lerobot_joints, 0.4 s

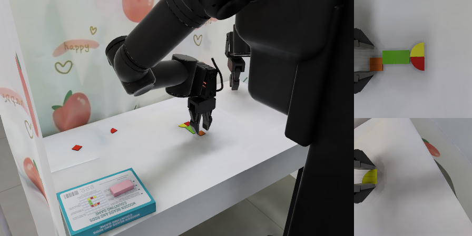R joints -34 -31 47 -67 -153 -50 -66, 472 -338 34, 1 0 -100, -87 50 -1, 23. L joints -43 21 -87 -88 129 19 75, 295 -7 32, 0 0 -100, -3 -100 0, 35. Camera -466 644 674, 69 -50 -52, -59 -81 0
{"right_j1.pos": -34.4, "right_j2.pos": -30.6, "right_j3.pos": 46.8, "right_j4.pos": -66.5, "right_j5.pos": -153.5, "right_j6.pos": -50.2, "right_j7.pos": -66.4, "right_grip.pos": 22, "left_j1.pos": -42.7, "left_j2.pos": 20.8, "left_j3.pos": -87.1, "left_j4.pos": -88.4, "left_j5.pos": 128.9, "left_j6.pos": 18.9, "left_j7.pos": 75.2, "left_grip.pos": 33}

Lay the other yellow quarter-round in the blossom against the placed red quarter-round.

{"right_j1.pos": -34.0, "right_j2.pos": -35.8, "right_j3.pos": 52.3, "right_j4.pos": -72.0, "right_j5.pos": -151.7, "right_j6.pos": -36.2, "right_j7.pos": -68.8, "right_grip.pos": 18, "left_j1.pos": -46.7, "left_j2.pos": 23.7, "left_j3.pos": -89.8, "left_j4.pos": -89.4, "left_j5.pos": 130.8, "left_j6.pos": 21.6, "left_j7.pos": 72.8, "left_grip.pos": 34}
